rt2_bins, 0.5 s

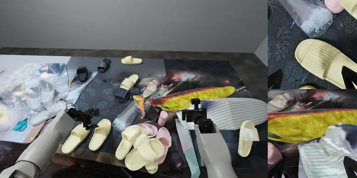R 605 -289 294, 80 -8 -59, 0 -99 13, 89. L 604 332 167, 26 -50 -83, -96 -25 -14, 89. Base. Camera 159 59 1011, 66 1 -75, 1 -100 -1

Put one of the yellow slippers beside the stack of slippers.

0 128 128 128 128 128 128 2 131 140 110 136 138 78 3 128 128 128
